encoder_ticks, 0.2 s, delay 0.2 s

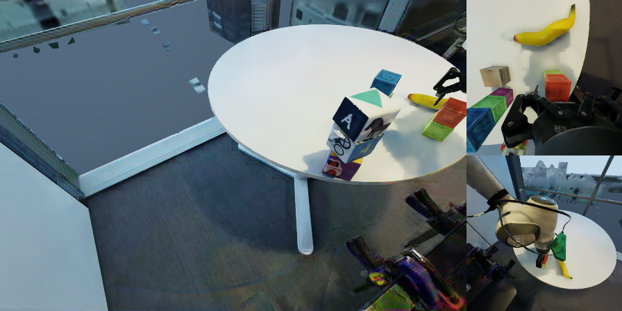R joints -44 24 3 -132 -3 154 -144, 396 -343 87, 0 0 -100, -96 -28 0, 88. Camera 275 413 539, 56 -27 -78, -50 -86 -6
1542,2315,2085,550,2017,3801,407,88

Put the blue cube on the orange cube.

1562,2224,2100,554,2027,3708,432,88
